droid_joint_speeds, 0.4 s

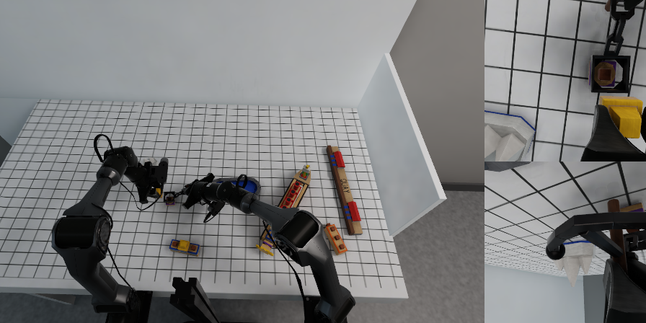R joints 46 120 -84 64 14 109, 359 154 89, 38 66 -65, -86 52 2, 9. L joints 1 101 -74 -13 65 92, 345 257 93, 3 -25 -97, -100 -9 -1, 30. Camera -101 -35 988, 54 0 -84, 3 -100 2

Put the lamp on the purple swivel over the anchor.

[0.00, 0.00, 0.00, 0.00, 0.00, 0.00, 1.00, 0.00, 0.00, 0.00, 0.00, 0.00, 0.00, 0.81]
